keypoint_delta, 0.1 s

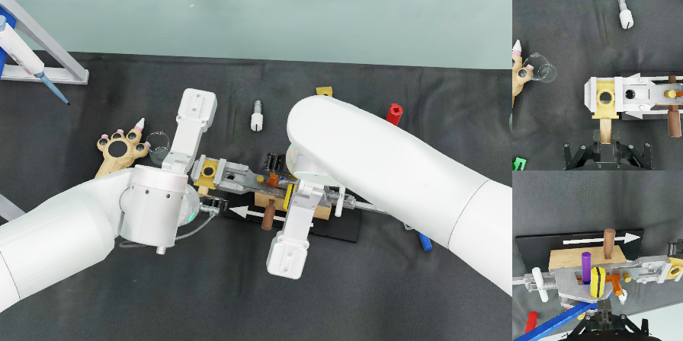R 51 827 407, -10 94 31, -97 -16 16, 0. L -85 872 387, 10 90 43, 97 0 -23, 14. Camera 955, 0 89 45, 100 0 0

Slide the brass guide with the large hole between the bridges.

R500504498499500498499500498 L501500503496500501504500499
